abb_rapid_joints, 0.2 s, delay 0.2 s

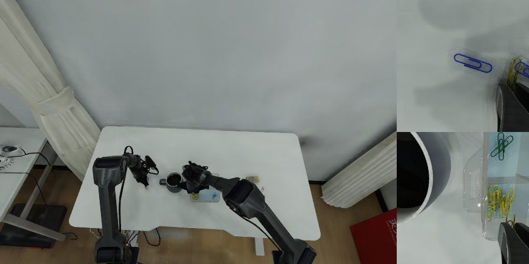R joints 50 145 -104 -2 53 52, 296 57 80, 0 -1 -100, 1 -100 1, 7. L joints 6 138 -72 2 27 51, 373 334 13, -1 0 -100, -76 -65 1, 8. Camera -84 10 1135, 57 3 -82, 4 -100 -1
T_ROB_R: MoveAbsJ [50.1,145.5,-103.6,-1.6,53.4,51.6], vmax, fine, tool0;
T_ROB_R: g_MoveTo 7.1;
T_ROB_L: MoveAbsJ [5.6,137.8,-72.1,2.4,26.8,51.1], vmax, fine, tool0;
T_ROB_L: g_MoveTo 7.7;

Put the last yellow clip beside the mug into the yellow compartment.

T_ROB_R: MoveAbsJ [49.5,151.3,-108.0,-1.7,52.8,50.3], vmax, fine, tool0;
T_ROB_R: g_MoveTo 20.1;
T_ROB_L: MoveAbsJ [5.4,135.4,-71.3,2.3,28.9,51.0], vmax, fine, tool0;
T_ROB_L: g_MoveTo 0.0;
